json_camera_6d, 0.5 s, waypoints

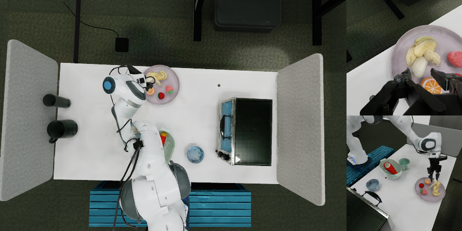R -155 -216 1003, 29 -25 92, 80 59 -10, 47. Camera 1065, 3 -4 -100
{"arm": {"position": [-0.155, -0.216, 1.003], "rotation": [0.520, -0.770, -0.370, 0.803, 0.588, -0.096], "gripper": 0.047}}

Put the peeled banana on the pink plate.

{"arm": {"position": [-0.155, -0.213, 1.002], "rotation": [0.520, -0.770, -0.371, 0.803, 0.589, -0.097], "gripper": 0.051}}
